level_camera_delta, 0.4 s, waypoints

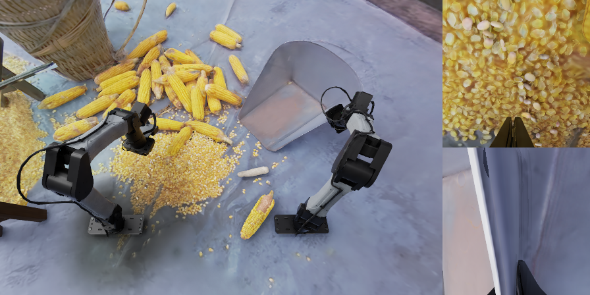R 479 852 595, -2 79 61, 52 53 -67, 3. L -297 877 433, 0 100 0, 95 0 -32, 3. Camera 972, 1 89 46, 100 -1 0

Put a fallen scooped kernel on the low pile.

R502500500501500500497 L510542512499500501523
